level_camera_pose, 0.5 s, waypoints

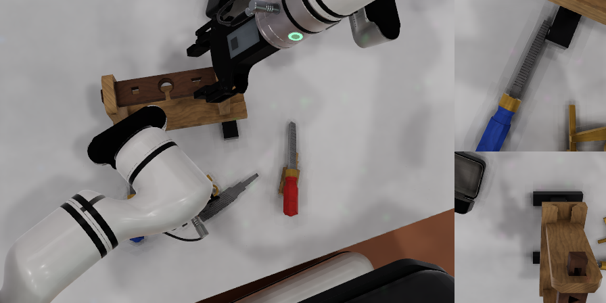R -31 701 227, -57 81 -9, 16 0 -99, 47. L -52 900 78, 3 100 -4, 85 -1 53, 25. Camera 923, 0 98 18, 100 0 0
R492675307443581491516500401047 L487725269503600496585499553025

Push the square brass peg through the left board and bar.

R492675307442581490516500401046 L487726269503600496585499553000
